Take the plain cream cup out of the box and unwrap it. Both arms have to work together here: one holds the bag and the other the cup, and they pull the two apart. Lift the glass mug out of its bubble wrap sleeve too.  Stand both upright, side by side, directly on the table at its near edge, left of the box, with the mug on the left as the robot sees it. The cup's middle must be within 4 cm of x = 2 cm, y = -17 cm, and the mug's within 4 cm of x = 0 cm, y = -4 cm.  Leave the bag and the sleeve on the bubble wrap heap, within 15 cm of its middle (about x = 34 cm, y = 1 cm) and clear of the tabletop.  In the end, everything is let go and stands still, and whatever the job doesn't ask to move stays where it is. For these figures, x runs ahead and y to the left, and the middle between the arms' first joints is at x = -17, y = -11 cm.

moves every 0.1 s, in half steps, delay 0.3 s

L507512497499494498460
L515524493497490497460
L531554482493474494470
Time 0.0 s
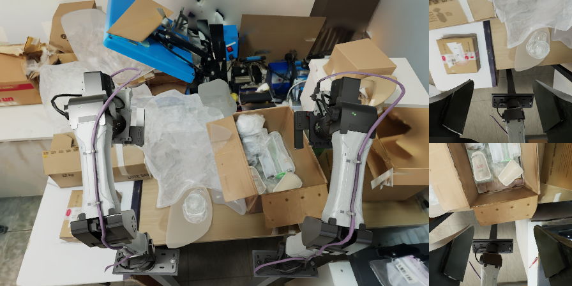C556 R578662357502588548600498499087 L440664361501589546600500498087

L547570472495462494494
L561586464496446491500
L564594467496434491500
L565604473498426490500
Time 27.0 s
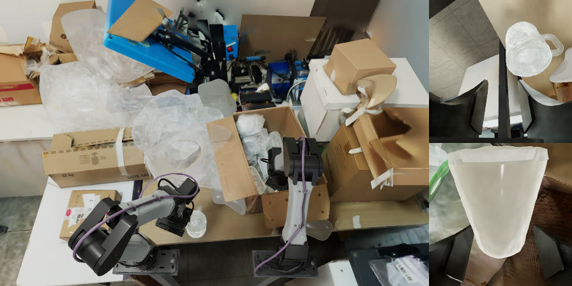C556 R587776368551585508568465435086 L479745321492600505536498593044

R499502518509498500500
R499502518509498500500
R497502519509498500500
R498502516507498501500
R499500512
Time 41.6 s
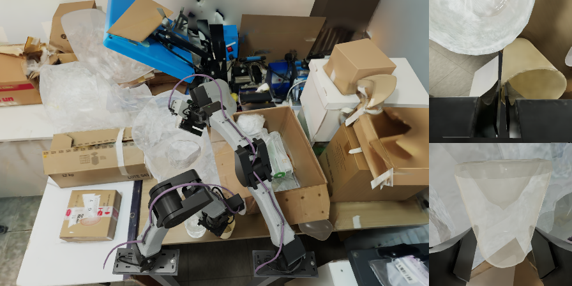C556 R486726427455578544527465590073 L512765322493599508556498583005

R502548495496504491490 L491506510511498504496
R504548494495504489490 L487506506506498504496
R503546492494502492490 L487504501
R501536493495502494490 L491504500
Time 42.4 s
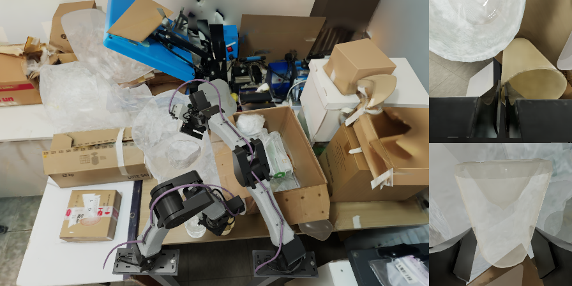C556 R487733427458580544527465590073 L511766325491598516555492583005

R499496498
hold
R501496497
R501496497
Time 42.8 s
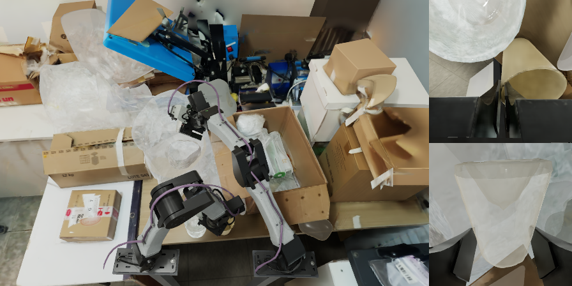C556 R486733427459580544526464590073 L511766325491598516555492583005

hold
R500494500
R500494500
R500494500500500500514 L501498497500500500528
R502494499500500500514 L501498497500500500528
R502488499500500500513 L499492498500500500522
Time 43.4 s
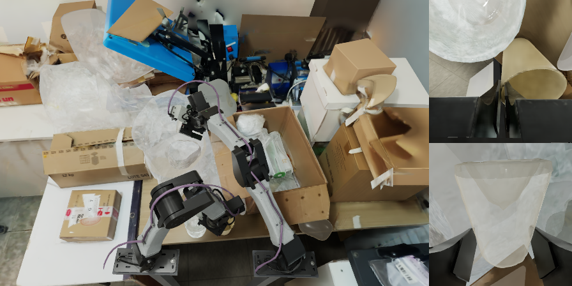C556 R486733426459580544526464590073 L511766325491598516555492583005

R501484497 L499486498
R503460488 L491460495
R507436477 L483434490
R521398458 L459398481
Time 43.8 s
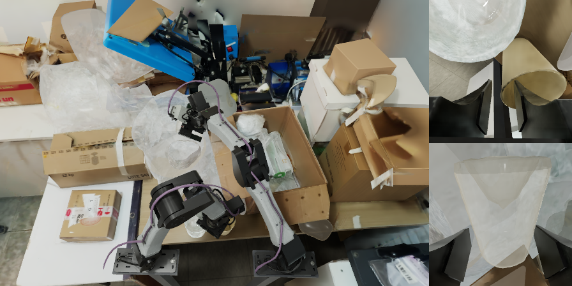C556 R486733426459580544526464590086 L511766325491598516555492583032

R532358444 L435380472
R551330438507500506500 L409388462
R564322438510500507500 L391404457495500509500
R579348441509500505500 L400434463492500512500
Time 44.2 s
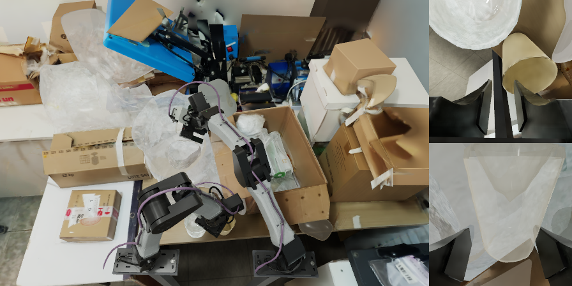C556 R488734423461582541525467591086 L510759324493598516555490583032

R583378445 L418454469492502512500
R576420459 L447476475491504510500
R560444469 L463488481493504510500
R534464478 L477494488496504506500
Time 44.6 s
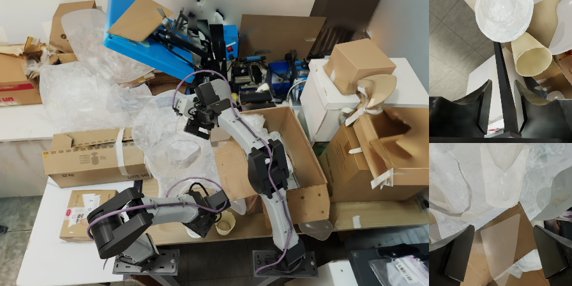C556 R496708412459580544527464590086 L498742320495598518554487583032

R517474484 L485494491
R510474489 L489492494
R509472491 L489492494
R510472493 L491492495
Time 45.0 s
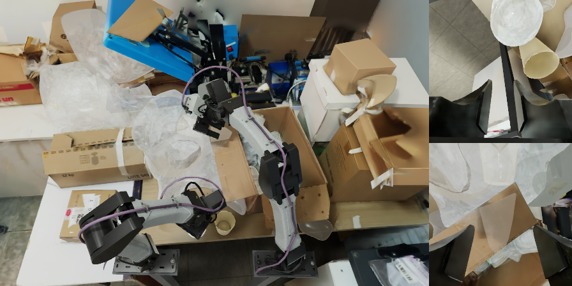C556 R504702408461581544528464589086 L494740318492598516555491583032

R510470493 L495496498
R509472496 L496498500
R507478497
R504488498
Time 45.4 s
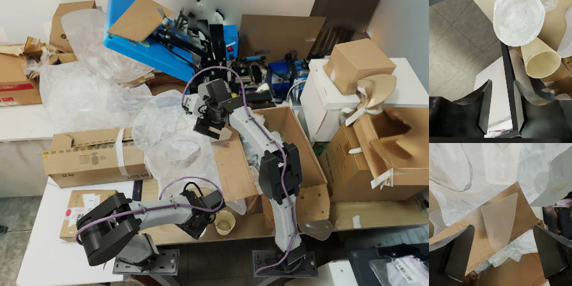C556 R504702408460581543527465590086 L493739317491598516556492583032

hold
R500506500
R498506501
R499506503
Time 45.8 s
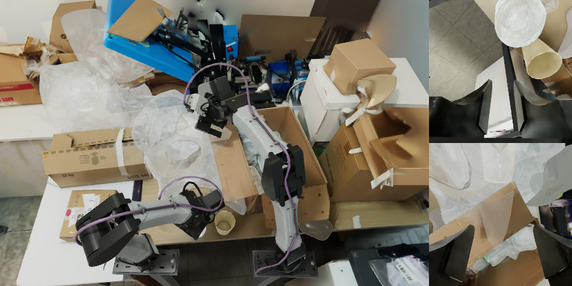C556 R505698407458579544526464589086 L493739317491598515556492583032

R499506503
R499504503
R499506503
R499506503
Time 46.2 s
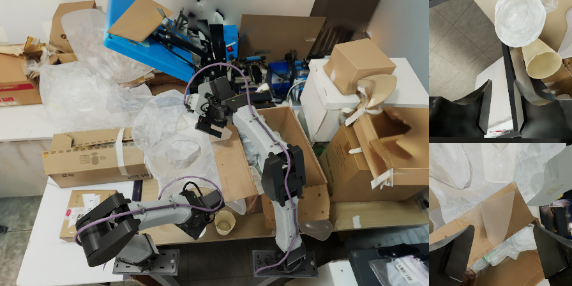C556 R505698407458580544526464590086 L493739317491598515556492582032

R499504503
R499504503
R499504503
R499504503
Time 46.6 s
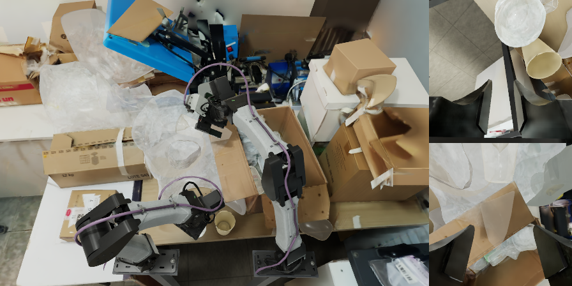C556 R505698407458580544526464590086 L493739317491598515556492582032

R499504503
R499504503
R499504503
R499504503
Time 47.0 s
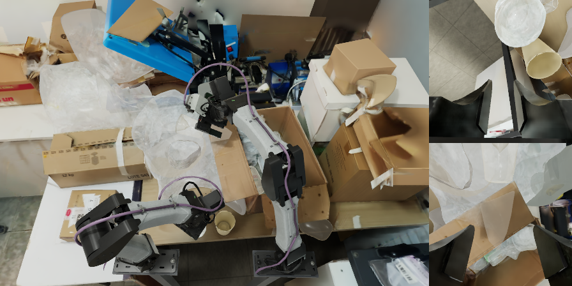C556 R505698407458580544526464590086 L493739317491598515556492582032

R499504503
done
